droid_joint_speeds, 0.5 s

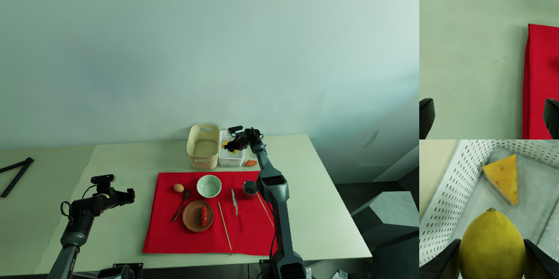R joints 7 143 -134 15 64 -14, 576 -185 106, 37 28 -89, 32 -94 -16, 53. L joints 7 62 -46 -2 46 2, 266 328 217, 56 6 -83, 11 -99 0, 100. Camera -76 -53 920, 67 0 -75, -3 -100 -3

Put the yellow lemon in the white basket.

[0.02, 0.09, 0.01, 0.03, -0.07, -0.06, 0.53, 0.00, 0.00, 0.00, 0.00, 0.00, 0.00, 0.00]
